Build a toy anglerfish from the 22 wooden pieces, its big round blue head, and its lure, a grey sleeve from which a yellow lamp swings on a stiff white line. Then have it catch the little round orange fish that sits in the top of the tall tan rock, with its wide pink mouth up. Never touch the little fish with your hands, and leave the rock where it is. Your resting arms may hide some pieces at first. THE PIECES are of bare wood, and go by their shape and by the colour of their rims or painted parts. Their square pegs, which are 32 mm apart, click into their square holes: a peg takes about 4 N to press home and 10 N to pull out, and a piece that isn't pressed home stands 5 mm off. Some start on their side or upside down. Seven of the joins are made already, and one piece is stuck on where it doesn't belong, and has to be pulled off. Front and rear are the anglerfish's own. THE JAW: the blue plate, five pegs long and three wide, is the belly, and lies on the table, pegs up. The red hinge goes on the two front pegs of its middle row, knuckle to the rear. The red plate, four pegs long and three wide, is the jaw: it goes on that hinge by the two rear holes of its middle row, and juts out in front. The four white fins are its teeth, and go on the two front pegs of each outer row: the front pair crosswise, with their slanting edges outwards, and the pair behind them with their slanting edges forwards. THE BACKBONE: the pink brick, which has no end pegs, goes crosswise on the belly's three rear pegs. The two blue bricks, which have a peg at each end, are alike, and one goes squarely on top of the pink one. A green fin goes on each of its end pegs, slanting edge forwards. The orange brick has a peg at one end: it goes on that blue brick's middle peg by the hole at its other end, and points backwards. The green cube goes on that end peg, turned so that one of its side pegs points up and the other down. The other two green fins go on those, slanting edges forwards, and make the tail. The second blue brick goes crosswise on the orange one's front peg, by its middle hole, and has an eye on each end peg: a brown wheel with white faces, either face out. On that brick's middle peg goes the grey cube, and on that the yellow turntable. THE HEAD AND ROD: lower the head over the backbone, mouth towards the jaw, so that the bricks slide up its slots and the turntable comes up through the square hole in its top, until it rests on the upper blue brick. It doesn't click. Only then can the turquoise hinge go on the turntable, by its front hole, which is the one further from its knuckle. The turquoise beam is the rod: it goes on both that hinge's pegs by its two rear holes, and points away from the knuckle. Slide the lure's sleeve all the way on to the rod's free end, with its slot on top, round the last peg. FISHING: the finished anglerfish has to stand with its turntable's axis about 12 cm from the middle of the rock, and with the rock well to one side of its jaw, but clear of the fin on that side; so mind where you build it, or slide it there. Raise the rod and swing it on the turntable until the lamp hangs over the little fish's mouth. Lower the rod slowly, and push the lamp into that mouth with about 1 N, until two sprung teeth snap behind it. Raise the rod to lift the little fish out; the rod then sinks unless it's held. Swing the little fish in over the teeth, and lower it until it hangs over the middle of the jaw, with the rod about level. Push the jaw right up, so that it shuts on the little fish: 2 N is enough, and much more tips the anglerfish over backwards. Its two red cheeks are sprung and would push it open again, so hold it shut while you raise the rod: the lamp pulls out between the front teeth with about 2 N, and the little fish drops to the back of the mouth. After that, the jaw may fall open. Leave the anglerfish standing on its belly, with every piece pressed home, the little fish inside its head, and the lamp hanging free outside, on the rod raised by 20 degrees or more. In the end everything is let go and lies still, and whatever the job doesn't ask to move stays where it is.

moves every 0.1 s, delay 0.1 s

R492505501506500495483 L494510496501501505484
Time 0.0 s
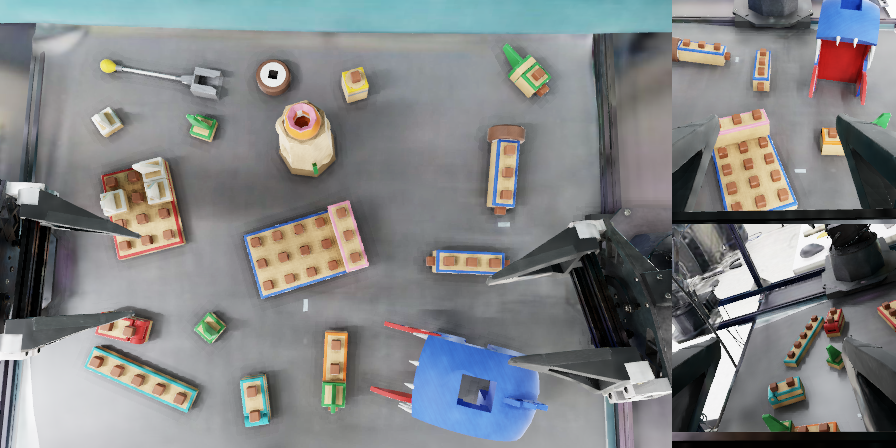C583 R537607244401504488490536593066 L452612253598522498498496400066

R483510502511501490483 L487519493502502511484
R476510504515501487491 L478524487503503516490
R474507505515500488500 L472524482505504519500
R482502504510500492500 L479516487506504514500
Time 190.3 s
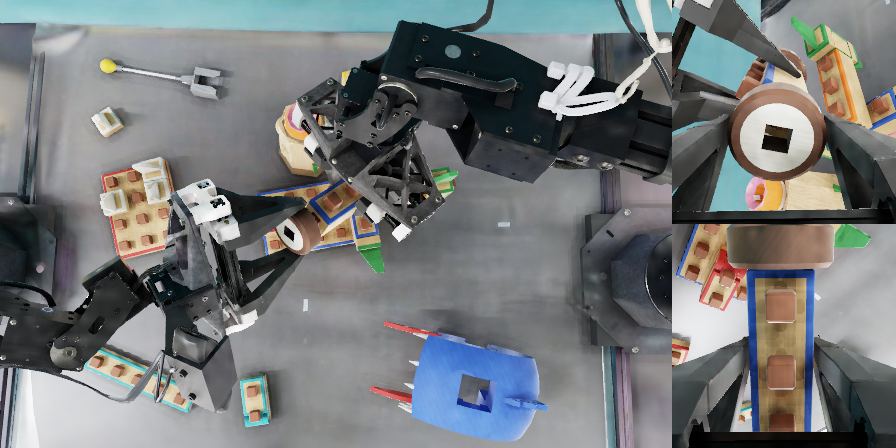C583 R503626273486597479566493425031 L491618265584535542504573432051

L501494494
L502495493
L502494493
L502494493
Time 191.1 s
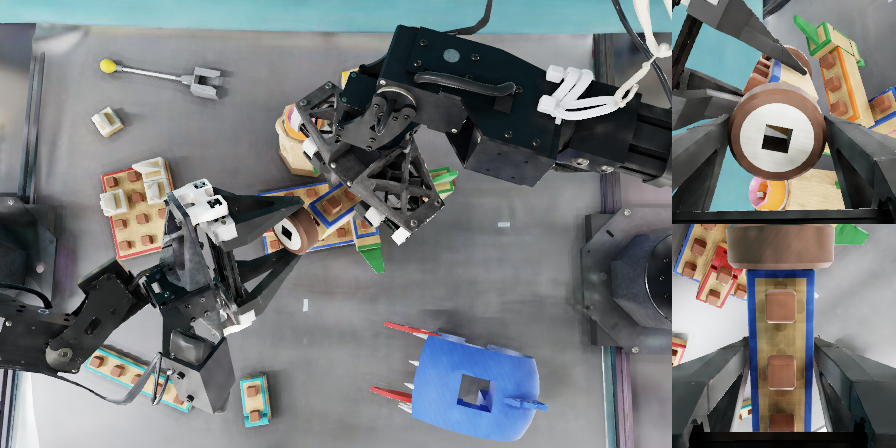C583 R503626272486597479567493426031 L490617265583535543504573432051

R501501503 L501498497
R501500503
R501500503
R501501502
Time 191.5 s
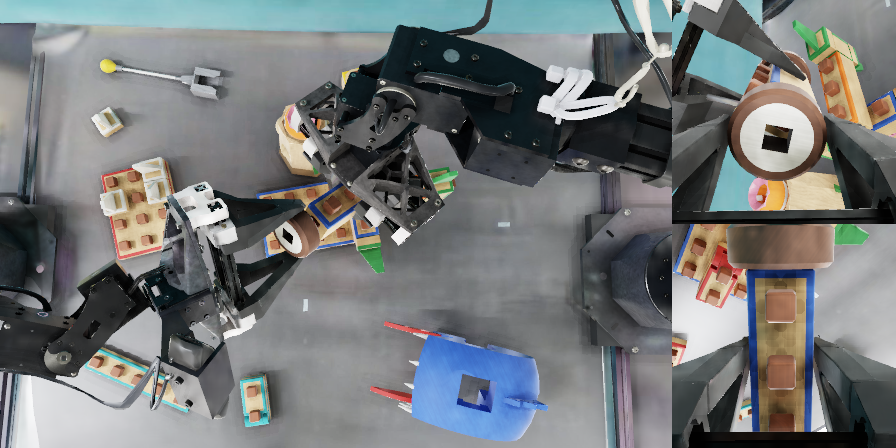C583 R503626272486597479567493426031 L491616264584535542504573432051

R501501502
R501501502
R501501502
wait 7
L500500501
L500503501
L501502501
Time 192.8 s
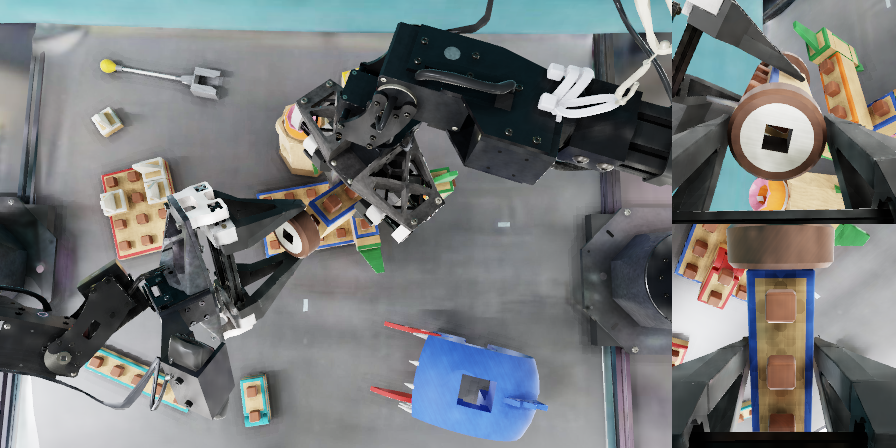C583 R503626273486597479566493425031 L491616264584535542504573432051

L501503502
L501503502
L501504502
L501505503
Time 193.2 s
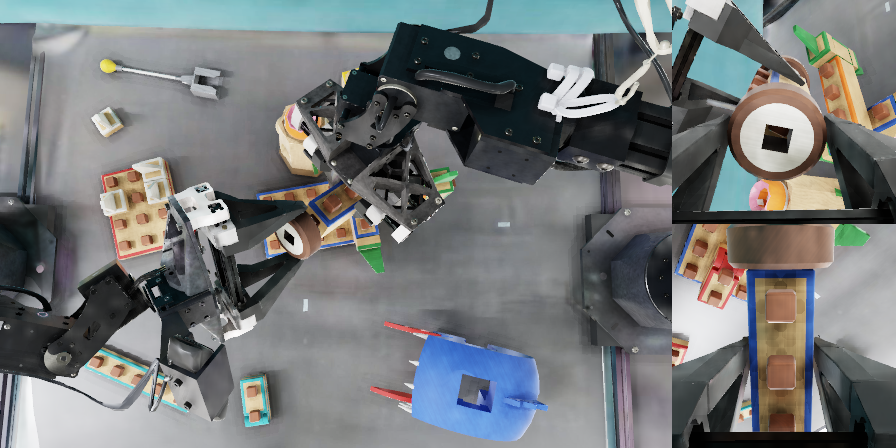C583 R503626273486597479566493425031 L491616263584534542504573432051

L502505504
L502506504
L502506505
L502506505
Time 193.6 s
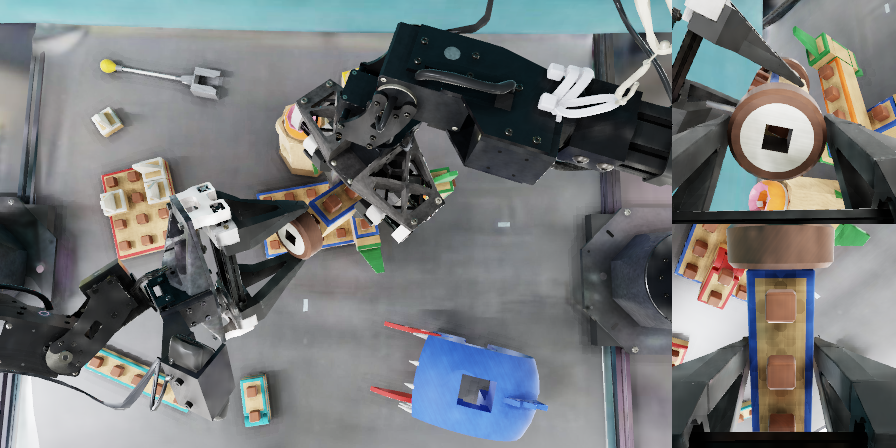C583 R503626273486597479566493425031 L492616263584534541504573432051

L502505504
L501504503
L501505504
L501504504
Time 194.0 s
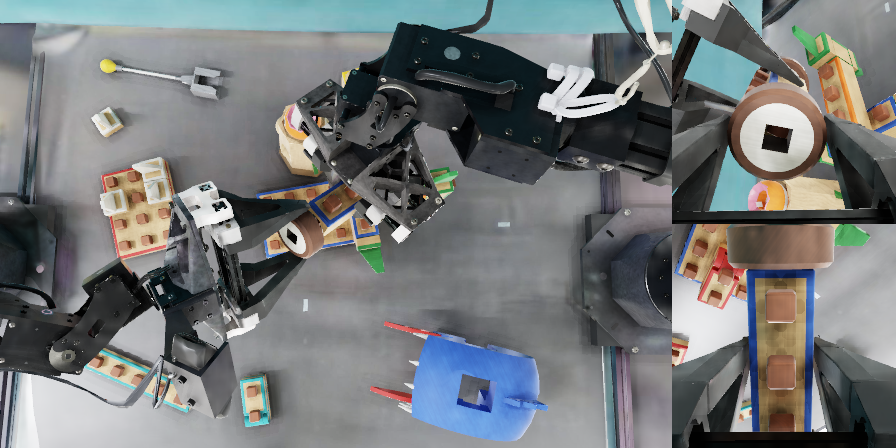C583 R503626273486597479566493425031 L492617264584534541504573432051

L500504503
L500502502
hold
R500500498
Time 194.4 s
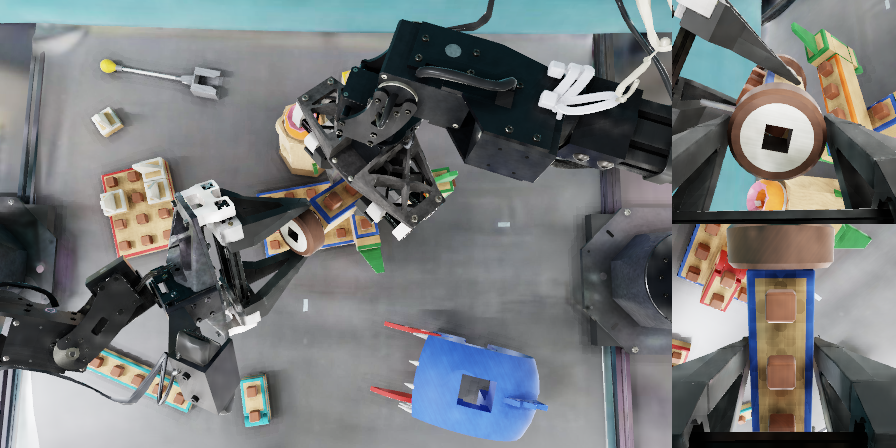C583 R503626274486597479566493425031 L492617264584535542504573432051

R499500498
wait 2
L498499500
L495497498
L495497497505504505490
L495495497511508509490
L497495496513511510490
L498494497513511510490
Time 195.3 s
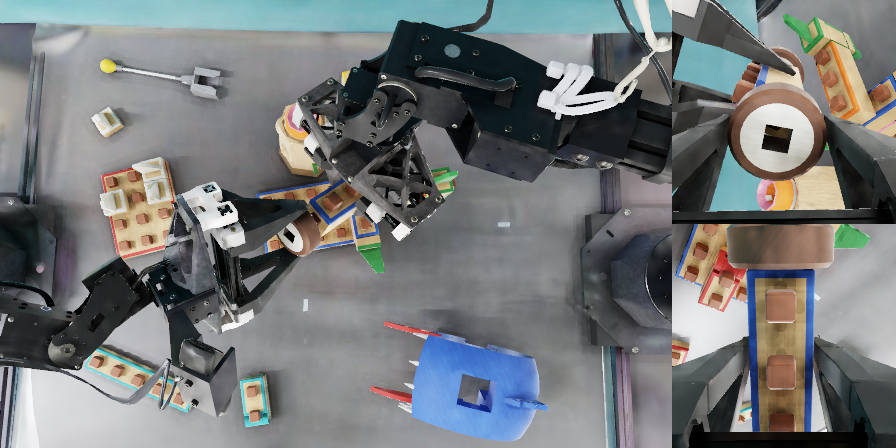C583 R503626273486597479566493425031 L491618264583538541495578437051

L500494498507507505490
L501494498502504501490
L501494498
L501494498
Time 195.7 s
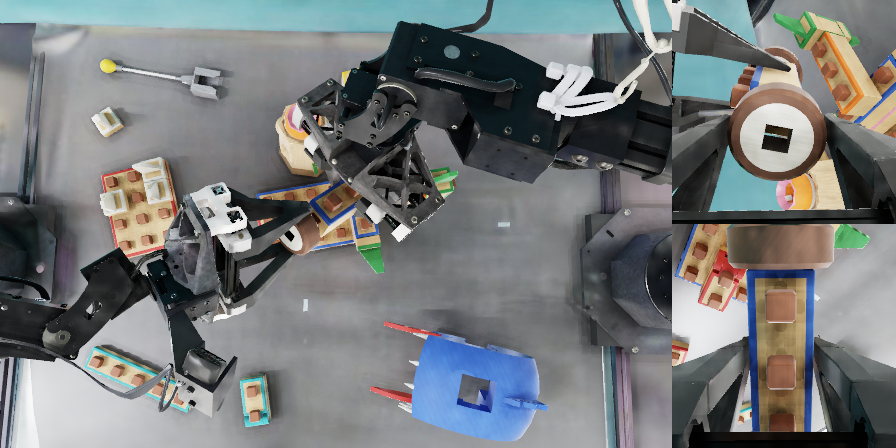C583 R503626273487597479566493425031 L491619264583541538482583448051

L500494498
L500494498
L500493498
L500493498
L500495498
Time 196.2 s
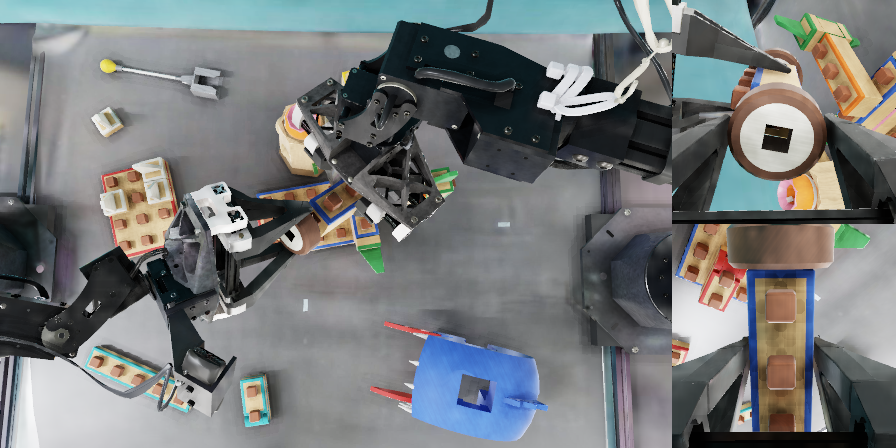C583 R503626273486597479566493425031 L491618264583541537482583448051

L500497498
L500498498
L500499498
hold
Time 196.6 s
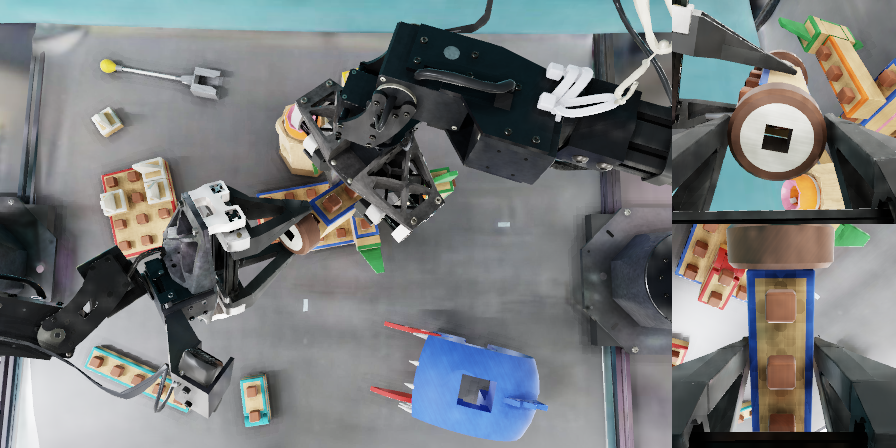C583 R503626273486597479566493425031 L491617264584540537483583448051

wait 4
L501500498
L501500496
L501500495
L500501497
L500502499
hold
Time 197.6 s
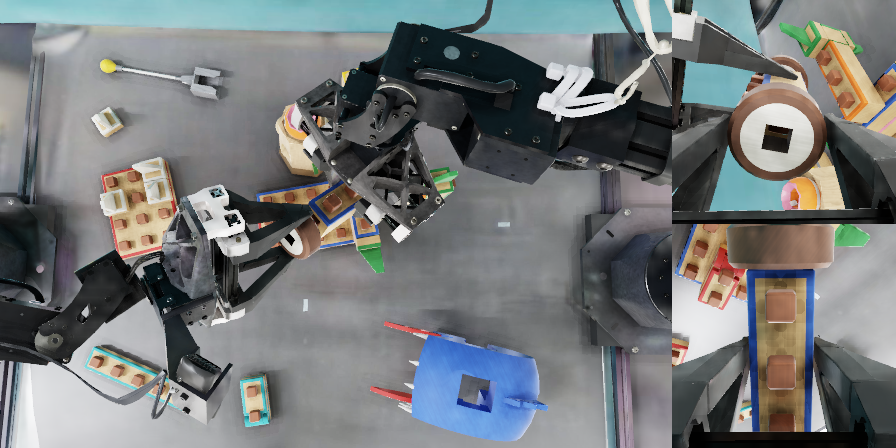C583 R503626273486597479566493425031 L491616263584540537483583448051

hold
hold
hold
hold
hold
hold
L501502499
L501502499
hold
hold
hold
hold
L500499501
L499499502
L499499502
L499499502
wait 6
L499500502
hold
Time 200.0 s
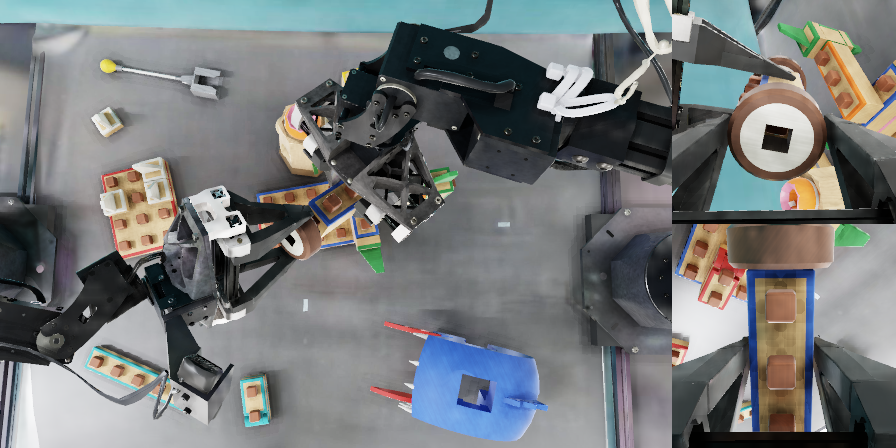C583 R503626273486597479566493425031 L491617263584540537483583448051

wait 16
L501500500
L501501501
L501501501
L502502502
L502502502
L503502502
L503503502
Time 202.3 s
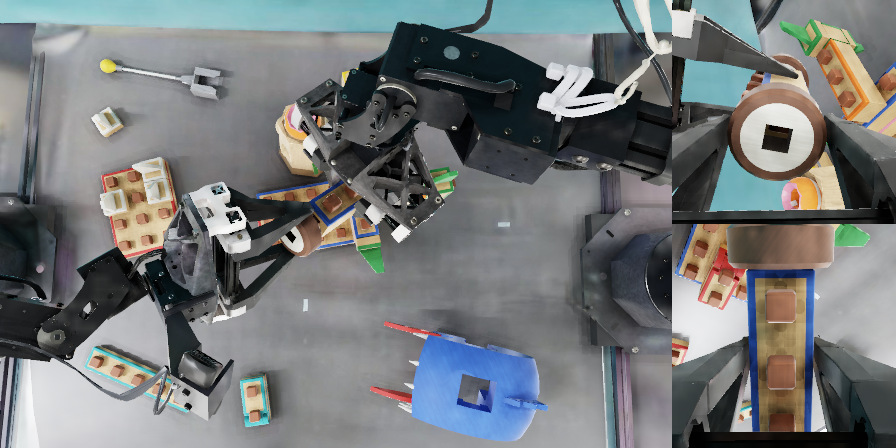C583 R503626273486597479566493425031 L491617264584540537483583448051

L503503501
L502502500
L502502501
L502502501
L502503500
hold
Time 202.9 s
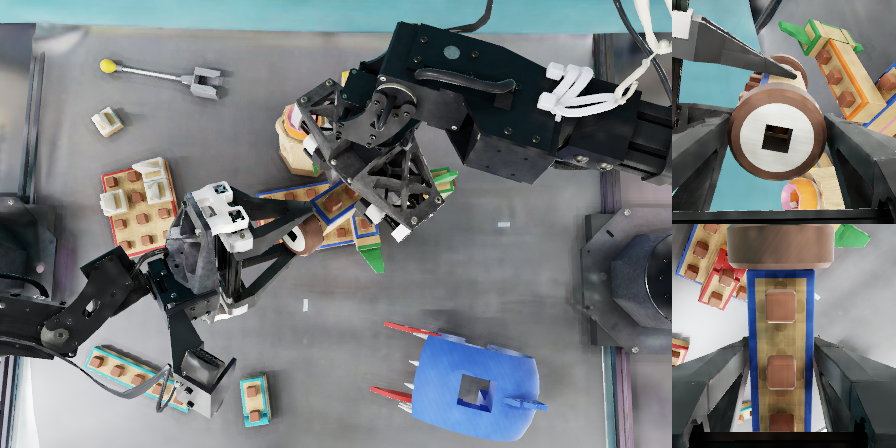C583 R503626273486597479566493425031 L492617264584540537483583448051

hold
hold
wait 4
R497498492500499501490 L501502507500498500490
R494496486499497502490 L502505513500497501490
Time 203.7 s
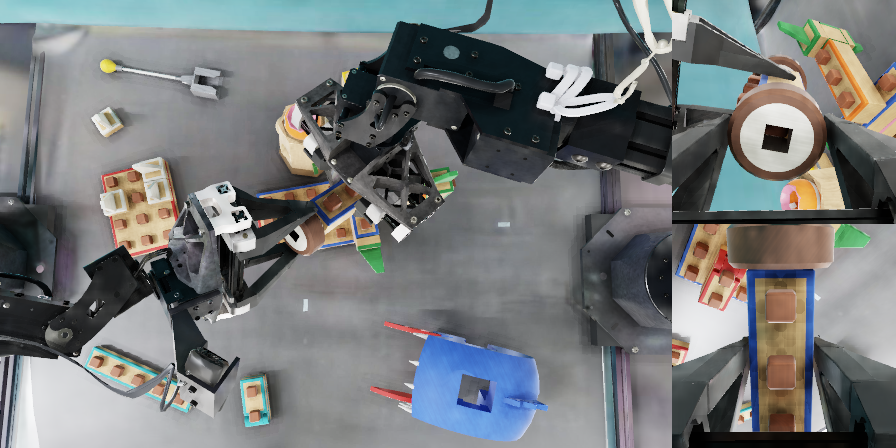C583 R503626273486597479566493425031 L492618264584540537483583448051

R489493475499495504490 L501507522500495501490
R486490464498493506490 L500508530501493502490
R485490464498493506490 L499508529501493502490
R485490463498493506490 L500507530500493501490
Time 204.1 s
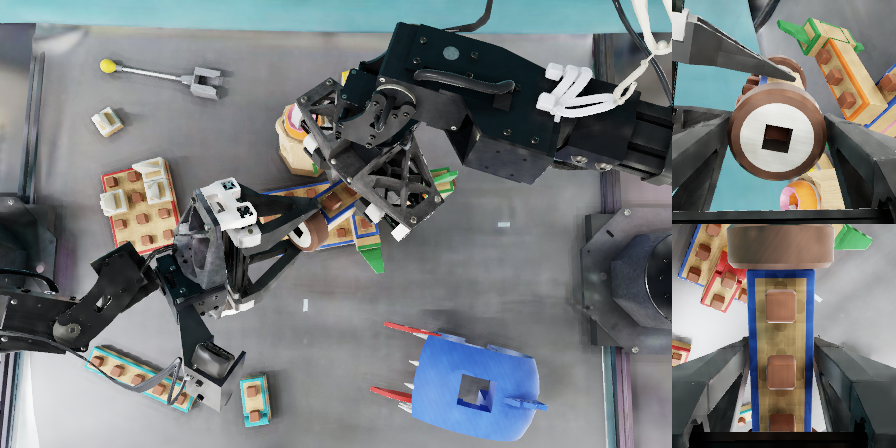C583 R503626274487597480566494425031 L493619265584541537483583448051

R485490462498493506490 L500508531500492501490
R485490462497492506490 L500507530500492501490
R486490461497492506490 L498506528500493501490
R485489461497492506490 L498505528500493501490
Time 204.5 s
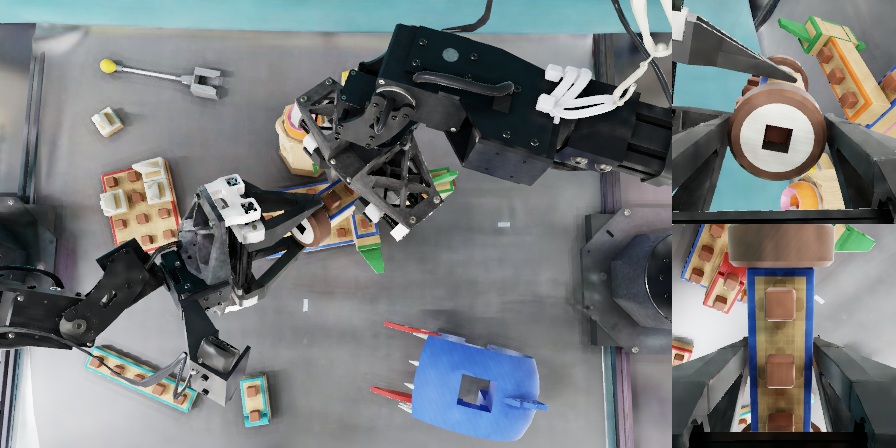C583 R503626274486597481566494425031 L494619266584540537483584448051

R485489461497493506490 L498505527500493501490
R489492469497494505490 L498504521500494501490
R491493475497495504490 L499502516500496501490
R493494479497496503490 L499501512500497500490
R494495484497497502490 L499500509
R496496486498498502490 L499501507500498500490
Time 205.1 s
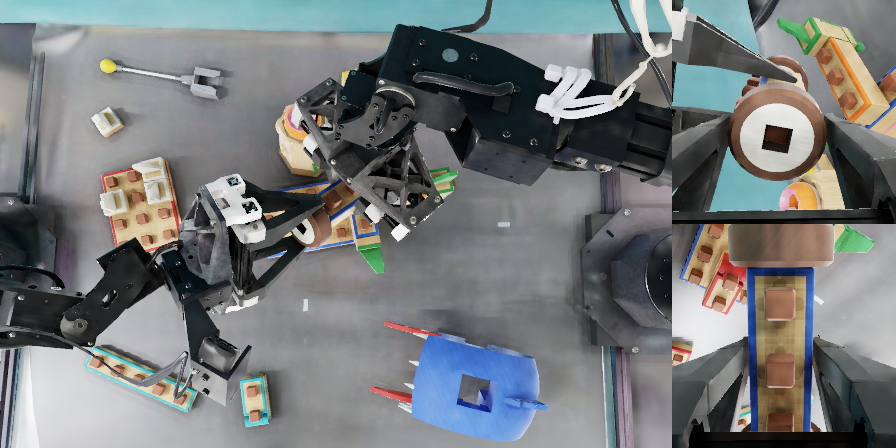C583 R503626274487597481566494425031 L494619266584541537483583447051

R496496489498498502490 L499501505
R497497491498499501490 L499500503500499500490
R498497494 L499499501
R500498496498500500490 L499499499500500500490
R500498499 L499499498
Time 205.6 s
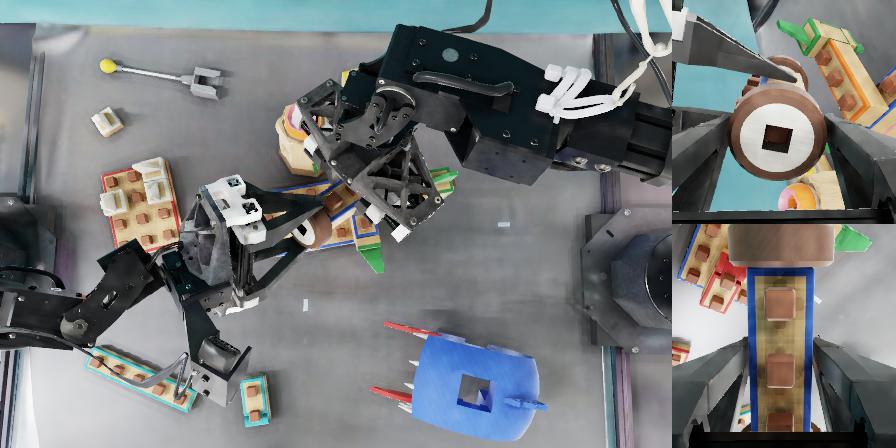C583 R503626273487597480566494425031 L494619266584541537483583447051

L499498499
L499499499
hold
hold
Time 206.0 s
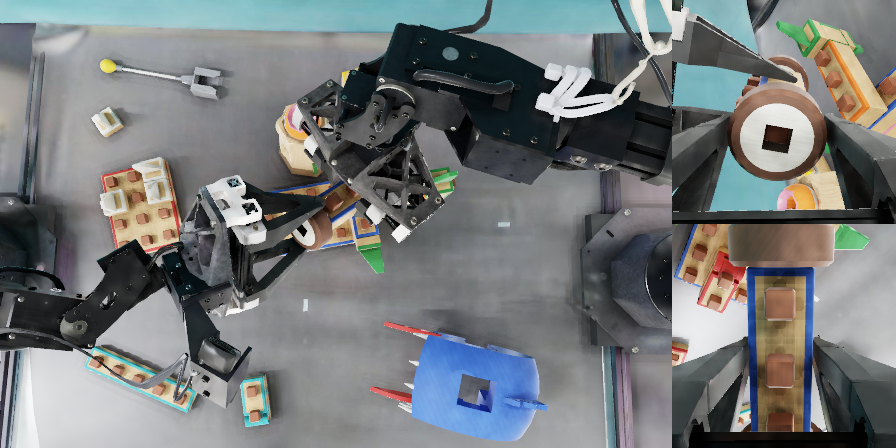C583 R503626273487597479566493425031 L494619266584541537483583446051

hold
hold
hold
hold
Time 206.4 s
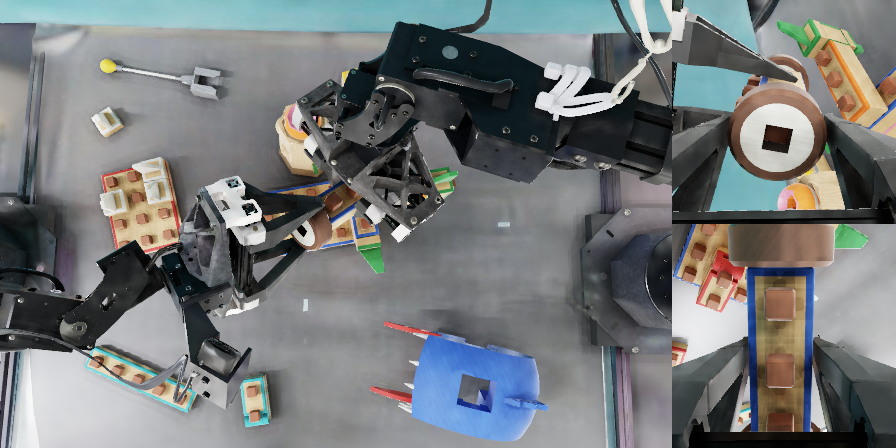C583 R503626273487597479566492425031 L494619266584541537483583447051

hold
L499500500500501500516
L500499500500501500516
L500500500500501500514
